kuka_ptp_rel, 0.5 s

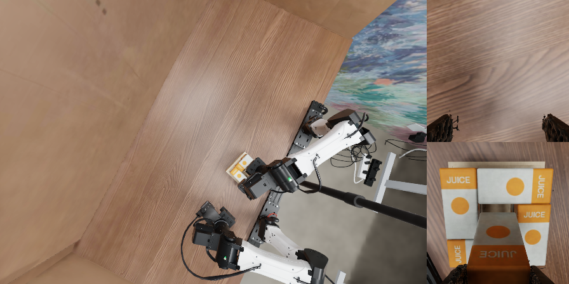R joints 60 104 100 -80 0 -12, 184 63 197, 7 13 -99, 95 -32 3, 36. L joints 13 76 64 -71 4 31, 236 293 162, 12 -4 -99, -33 -94 0, 61. Camera 366 72 964, 3 -6 -100, -90 -44 0

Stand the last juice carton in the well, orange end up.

R: PTP_REL {A1 -0.02, A2 2.20, A3 0.41, A4 -0.06, A5 -0.02, A6 0.20}
R: GRIP(24.8)
L: GRIP(61.5)
